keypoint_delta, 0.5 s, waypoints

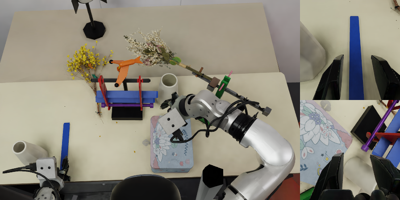R 41 703 319, -50 84 22, -55 -50 67, 33. L -291 815 213, -7 49 87, 100 0 7, 34. Camera 864, 0 89 46, 100 1 0

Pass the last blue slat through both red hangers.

R500500500503502497498498503 L499542503505501500496501499
